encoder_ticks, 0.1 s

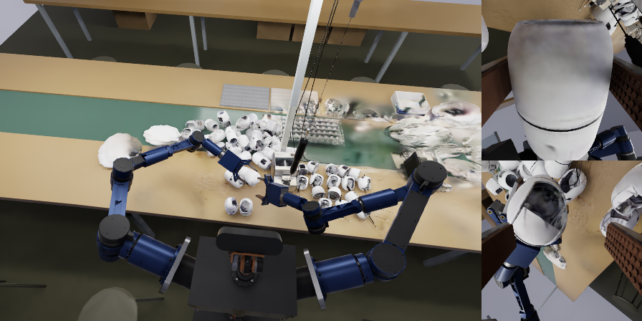R joints 4 43 -138 -144 -57 27, 363 -41 257, 54 53 -65, -77 0 -64, 73. L joints 12 63 -55 13 -64 134, 442 -10 201, -32 -83 -46, 72 -53 46, 68. Camera -183 19 1285, 55 3 -83, 9 -100 3
2089,2535,479,413,1396,2357,73,2185,2764,1417,2194,1319,3573,68

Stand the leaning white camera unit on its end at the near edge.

2051,2487,463,341,1442,2308,75,2199,2744,1382,2160,1327,3660,58
